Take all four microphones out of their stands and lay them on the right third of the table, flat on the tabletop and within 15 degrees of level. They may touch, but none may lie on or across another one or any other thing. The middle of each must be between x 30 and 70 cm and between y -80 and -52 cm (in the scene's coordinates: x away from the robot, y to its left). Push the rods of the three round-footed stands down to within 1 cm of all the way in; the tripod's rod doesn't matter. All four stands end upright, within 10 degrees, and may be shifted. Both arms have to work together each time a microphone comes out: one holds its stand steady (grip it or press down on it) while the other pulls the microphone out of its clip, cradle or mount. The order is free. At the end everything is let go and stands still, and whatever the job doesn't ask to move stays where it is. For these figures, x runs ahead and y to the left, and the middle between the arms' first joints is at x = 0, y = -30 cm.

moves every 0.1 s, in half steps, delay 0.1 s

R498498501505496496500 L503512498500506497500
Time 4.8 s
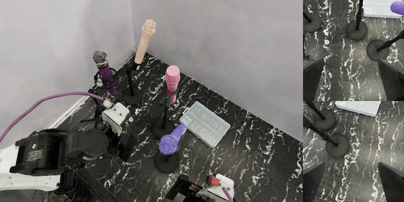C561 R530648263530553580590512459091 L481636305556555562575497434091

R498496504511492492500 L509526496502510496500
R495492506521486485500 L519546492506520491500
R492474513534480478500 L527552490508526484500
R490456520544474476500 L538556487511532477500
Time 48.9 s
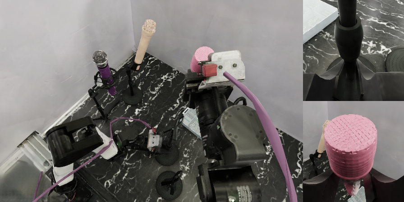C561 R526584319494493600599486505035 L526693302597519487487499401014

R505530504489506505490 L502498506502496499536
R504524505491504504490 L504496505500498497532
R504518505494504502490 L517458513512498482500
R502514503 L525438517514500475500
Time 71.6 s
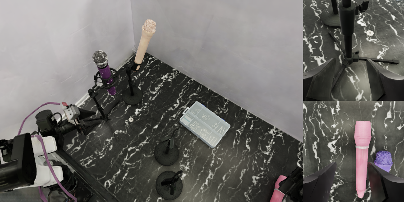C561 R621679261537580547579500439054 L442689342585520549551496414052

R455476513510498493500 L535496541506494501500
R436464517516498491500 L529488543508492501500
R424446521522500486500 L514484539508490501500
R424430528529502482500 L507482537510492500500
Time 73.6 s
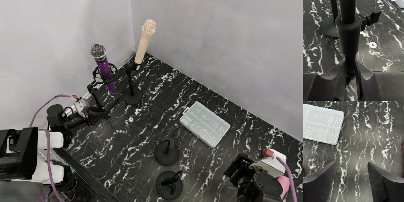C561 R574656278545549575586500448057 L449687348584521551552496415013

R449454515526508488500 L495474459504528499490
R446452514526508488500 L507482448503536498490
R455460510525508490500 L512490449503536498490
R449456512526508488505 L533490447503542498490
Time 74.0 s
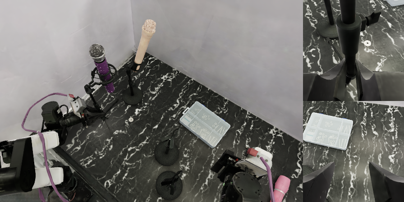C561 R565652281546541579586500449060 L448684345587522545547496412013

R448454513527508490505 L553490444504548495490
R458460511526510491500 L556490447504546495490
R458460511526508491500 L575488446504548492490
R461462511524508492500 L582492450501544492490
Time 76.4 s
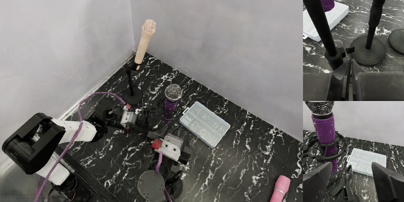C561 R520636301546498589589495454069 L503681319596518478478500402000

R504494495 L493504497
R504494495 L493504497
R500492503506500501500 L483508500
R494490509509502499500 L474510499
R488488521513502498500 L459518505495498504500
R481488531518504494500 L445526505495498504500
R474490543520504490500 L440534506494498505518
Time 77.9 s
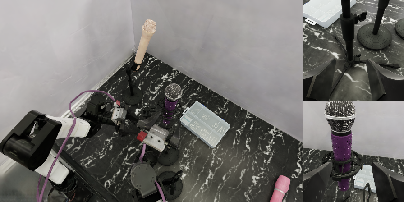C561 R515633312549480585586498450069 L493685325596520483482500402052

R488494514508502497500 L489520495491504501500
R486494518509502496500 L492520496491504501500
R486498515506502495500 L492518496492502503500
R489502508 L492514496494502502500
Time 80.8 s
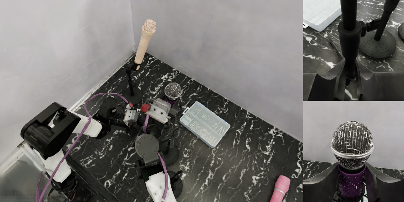C561 R519628329551475583585498447040 L504691324596520479479497402012

R499506506 L505494504
R498506504 L504494502
R496506501 L501494502
R496506501 L501496502
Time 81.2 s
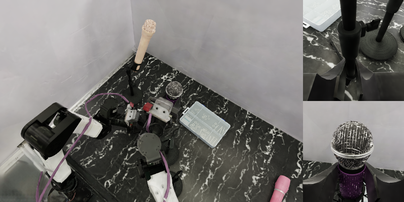C561 R519628330549475584586498449040 L504691324596520481481496402012

R494476495504498502490 L499504498498500501490
R493446487510498503490 L495514496494500505490
R493444487511498502490 L495514496494500505490
R497414482515498504490 L494518495494498505490
R498386477521498505490 L494520495492498506490
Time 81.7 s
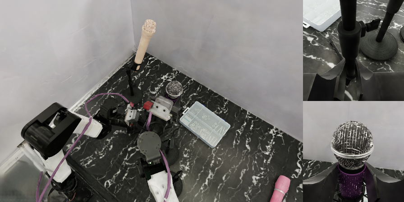C561 R519628331549477584586497449040 L504691325596520481482496402012

R500384476521498505490 L494520495492498506490
R501366474524498505490 L491526494491498509490
R502348472526498506490 L490532493490498510490
R503350470529498506490 L490534493490498510490
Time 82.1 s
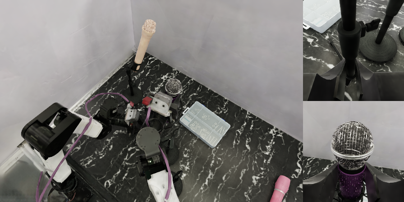C561 R519627332549480585586495449040 L505690324596519481482495402012

R504354468534500505490 L487536492491498511490
R507340468535500507490 L486540488489500513490
R505350466535500507490 L485540486489500513490
R509358469525500504490 L487528489491500509490
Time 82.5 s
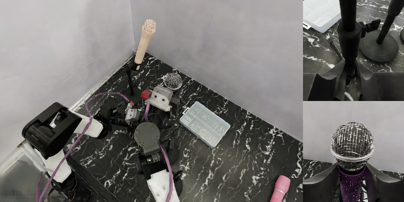C561 R518617332548478585587496450040 L505690325596519482482495402012

R507376475517500503490 L486526488491500509490
R506370478511500502490 L488524487493502507490
R504372482510502500490 L489520488495502506490
R500398490503502498490 L489516488494502505490
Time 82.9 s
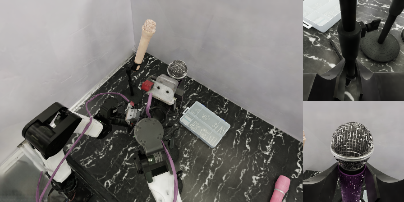C561 R519599330549473583587502450040 L505690325596520482483496402012

R490434493500502490490 L492514489495502504490
R484458492498504484490 L492510489
R484478492497504482490 L493510490
R483466483504504482490 L493508490497504502490
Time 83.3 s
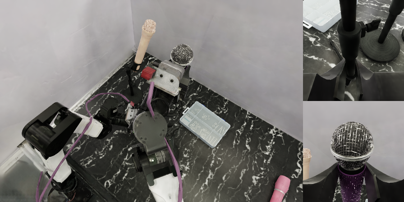C561 R519588329549470582587503450040 L505690325596520482483496402012

R488452477509502486490 L493506490
R492442471515504487490 L494504492498504501490
R496438471517504490490 L494504492
R499440471519504492490 L494504492
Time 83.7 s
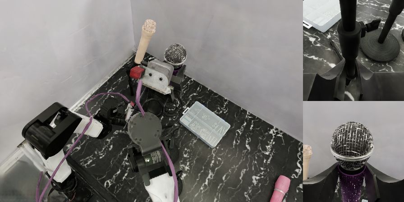C561 R516588329546469583587497450040 L505690325596520482483496402012

R499442471518502494490 L494502492
R498448474518502494490 L494500492500504500490
R497448472518502494490 L494500492
R496446471518502494490 L495498494
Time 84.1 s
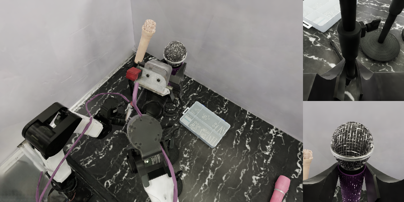C561 R516584328546465582587497450040 L505690325596520482483496402012

R495446469518502494490 L495496494502504499490
R497452472515504494490 L495496494
R500456473514504495490 L495496494
R502460476514504495490 L495496494
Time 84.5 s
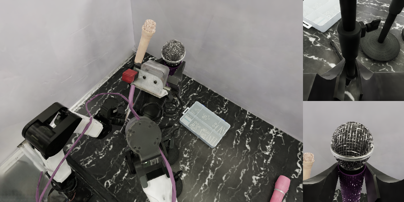C561 R515582327545462581587496450040 L505690325596520482482497402012

R504462478513504498490 L495496494
R504464478513502498490 L495496494499502498537
R502466479512502499490 L496496495499502498537
R503468480510502497490 L496496495499502498533
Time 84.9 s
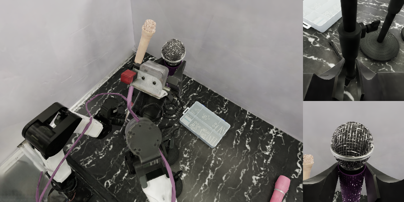C561 R515581326545460580586496450040 L505691325596520481482497402015

R501476484507502500490
R503482488
R503486490
R504488492
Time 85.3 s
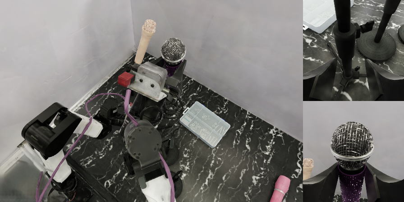C561 R514578325545457578586497449040 L505690324596519479479497402048

R504490495 L501500504
R504494495 L501500504
L501500504
R501506502 L501502504
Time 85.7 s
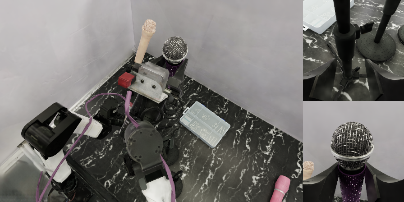C561 R515576324545456577586499449040 L505690324596519479480497402048

R500506503 L500502503
R500506503
R501506502 L500502503
R501506502
R501506502
R501506502
R501504502
R501504502
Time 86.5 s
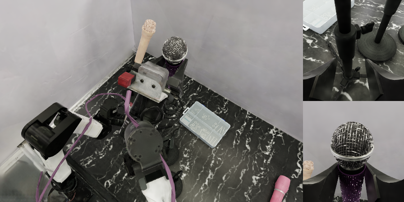C561 R515576324545456578586498449040 L505690324596519480480497402048

hold
hold
hold
R519506489495500504490 L494502502500496500500
R538508477487500507490 L487502507500490500500
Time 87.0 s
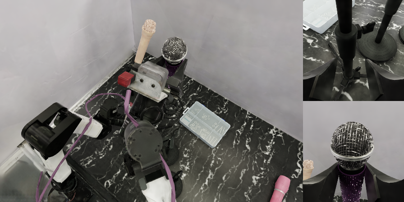C561 R515576324545457578586497449040 L505690324596519480480497402048

R559514462481502511490 L481500511500486500500
R582500446481504518490 L478494518502482499500
R598500441482506523490 L479490522503482498500
R597518447480506524490 L479490522505480496500
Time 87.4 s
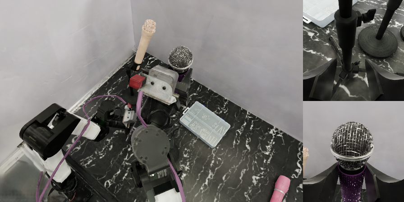C561 R520581320546468583586494450040 L501691325597520486486495401048

R588546458475504523490 L478492524503480498500
R576572472469504522490 L476492525503478498500
R555572487473502517490 L482490523503482498500
R550574491473500517490 L484488526505480496500
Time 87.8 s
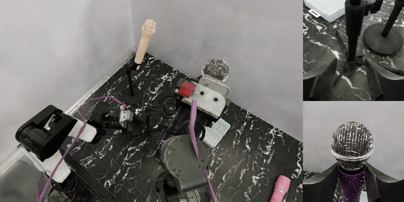C561 R534583311552481583585498447040 L497692327598521495496495400048

R551576488475498516490 L483490527503480498500
R558576481474498519490 L480492530503476498500
R552556480480498517490 L483492527503480498500
R551550478483500517490 L484490529506480498500
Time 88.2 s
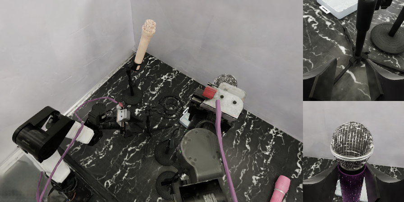C561 R541594308553495585585496447040 L494692330598521503504495400048

R549556479481500518490 L485490531506478498500
R555570477478500521490 L483490535503476498500
R549562482480500517490 L485490531503480498500
R550564481481500518490 L485490533503480498500
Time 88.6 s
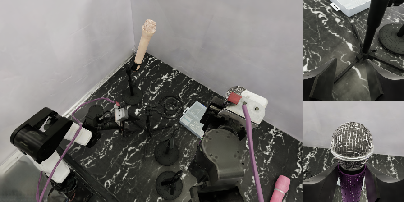C561 R550603303554510584584497446040 L491692333597521514515496401048

R549562482481500518490 L486492535503478498500
R555568477480500520490 L484492536503476498500
R550554481485502516490 L486490532505480496500
R550556481483502517490 L486490535505478496500
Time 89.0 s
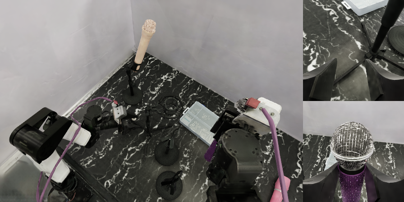C561 R558613300553524582584498446040 L489692337595522523524495403048

R548556480483502517490 L487492537506478498500
R554562478480502520490 L487494539504476499500
R549554482483502515490 L487494534503480498500
R549560482482502516490 L487496537503478498500
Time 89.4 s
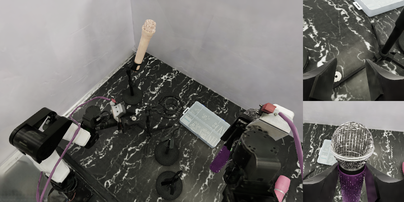C561 R565621295551536578584499445040 L486692342592521532533496406048

R548566485480500517490 L485496538503476498500
R556574482477502519490 L485498541502474499500
R551566488482502516490 L486500535502478499500
R552574490479502515490 L487502537500478500500
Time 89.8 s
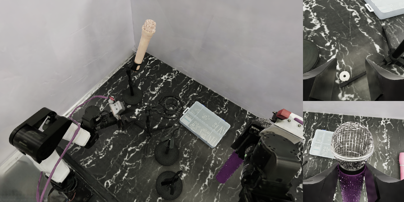C561 R572628290549547573583500444040 L484691346589521541543497410048

R551586495476500518490 L488502538502478499500
R560600494472500520490 L486502542502476499500
R555590497475502516490 L488502538502478499500
R555586495475500516490 L489500540502478499500
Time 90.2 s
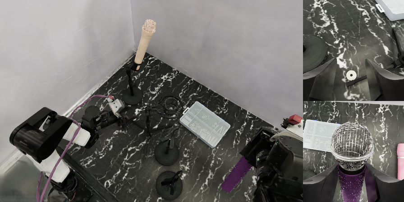C561 R580637287546558568582502443040 L482692350584522549551497414048

R551580492476498515490 L490498544503478498500
R559580489475498516490 L491496549503476498500
R557564493478498511490 L494494544503480498500
R560562494478498511490 L495488548505478496500
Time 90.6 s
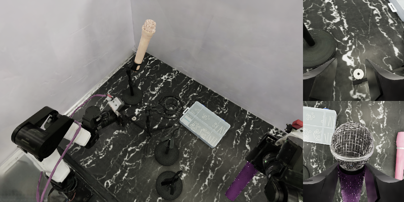C561 R585647283541569560581503442040 L479693353580523556558497419048

R557564493478496511490 L496486550506478495500
R562570490478496514490 L496490552505476496500
R556564489480498510490 L498490546505480496500
R557570486478498511490 L500488547508480497500
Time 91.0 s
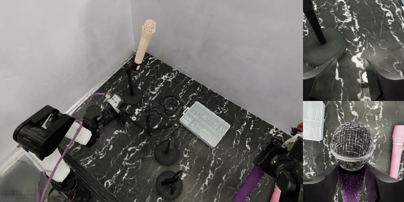C561 R592656281536577552580502440040 L477693357573523564566497425048

R555570487478496511490 L498488548508478497500
R561574488478496514490 L499490550506476498500
R556566489481498511490 L502488543505480496500
R554576483478498514490 L506486543506482495500
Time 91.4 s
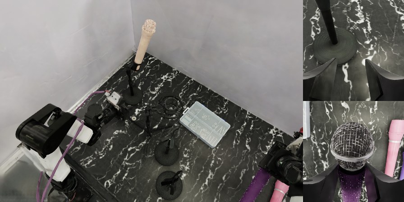C561 R601666277531585543579502439040 L473694363565524572575498434048

R550578481477496512490 L505490541505482496500
R553582481478496514490 L503494542503480498500
R547574483481496511490 L506492535505484496500
R545582480479496512490 L505492534505486496500
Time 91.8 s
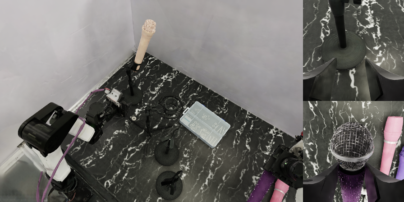C561 R606674275526590536579501439040 L472693366559523577580498440048

R542586479481496511490 L505498531503486498500
R544592483481496511490 L506494533503486498500
R535578484484496509490 L511490529505490496500
R534582485486496508490 L512492526503492498500
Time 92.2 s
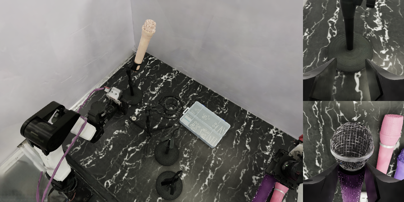C561 R612686272521594527579501438040 L470693370553522582584498446048

R529586486487496507490 L512496523502492499500
R525574490489496505490 L512498521502494499500
R523584494491498504490 L515498517
R521592495495498504490 L514500512
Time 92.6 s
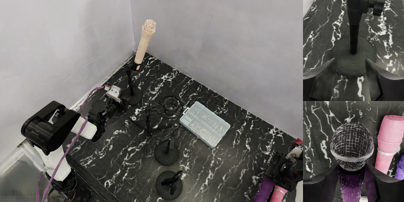C561 R615694270517596522579500438040 L469692372549521584586498450048

R518586497 L515502511
R516582495 L517502510
R517564500 L517502510
R518554502 L515500507
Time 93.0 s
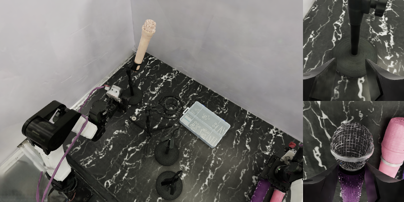C561 R615703269516597521579500438040 L470693373549521585587498450048

R514546499497498500520 L508498504
R512542496496498501520 L502496503
R511538495496498501519
R511538495
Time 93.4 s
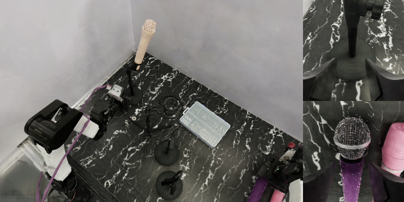C561 R615705270517596522579500438058 L471693373549521584587498450048

R511536495
R509538491494498502500
R509534491494498502500
R507526493
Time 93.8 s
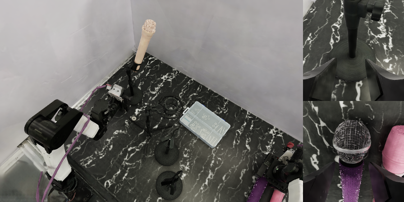C561 R616707270517596521579500439059 L471692373549521585587498450048

R506510495
R504476499
R504450502503500498500
R501422504508500494500
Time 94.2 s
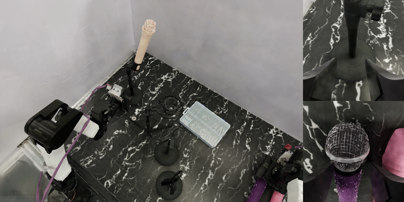C561 R616710269515597520579500439059 L471692373549521585587498450048

R501396504515500489500
R496390501515500489500
R492366506524500482500
R489358508529500479500
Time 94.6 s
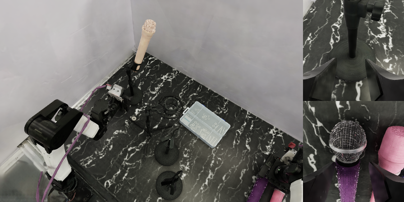C561 R617704270518596523580499439059 L471692373549521585587498450048

R484370509531500478500
R492402516526500481500
R490420524526500481500
R486434528525500484500
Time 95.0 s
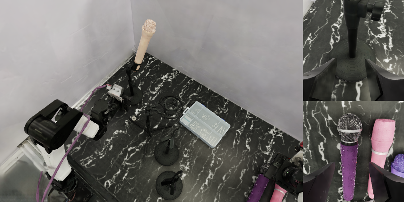C561 R616691269525592531580499439059 L471692373549521585587498450048

R479440525524500485500
R482428526525502484500
R483422532525502484500
R483426532525502484500
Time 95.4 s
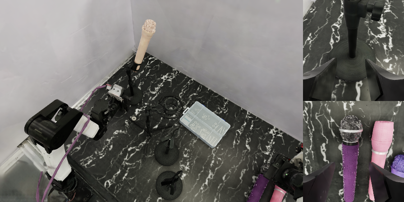C561 R616689269529589536580498439059 L471692373549521585587498450048

R484434529522502486500
R482444523521502488500
R482444523519502489500
R484444522519502489500
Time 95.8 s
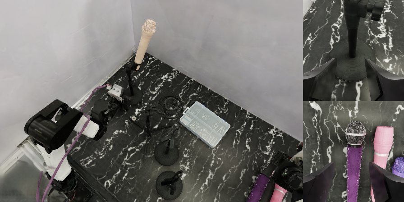C561 R614684272533584542580498440059 L471692373549521585587498450048

R487444519517504490500
R490448517516504491500
R491452514513504493500
R491456511511504495500
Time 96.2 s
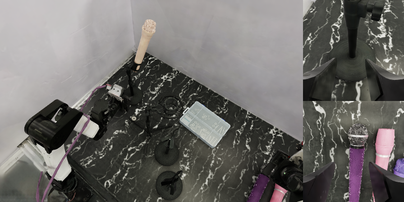C561 R614683274535582545580499440059 L471692373549521585587498450048

R490458510511504495500
R490456510511504495500
R491460509511502495500
R496470508506502495500
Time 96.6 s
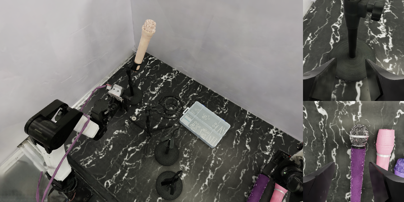C561 R613681274536581546580499439059 L471692373549521585587498450048

R500488503
R502506499
R502512499
R502512499
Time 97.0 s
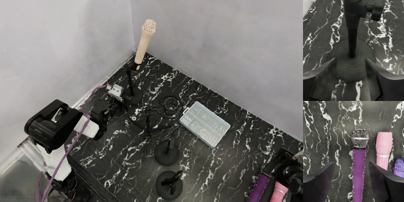C561 R613676275538578549579500439059 L471692373549521585587498450048

R502512499
R500512500
R500510500
R500510500
R500510500
R500510500
R500510500
R500508500
R500504500
hold
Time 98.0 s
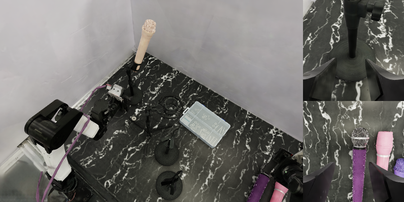C561 R613677275538579548579500439059 L471692373549521585587498450048

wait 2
R484490502504496499500 L509500513
R467484506507494500500 L519502526
R439472512514492499500 L527502540
R419456517522490499500 L531504547
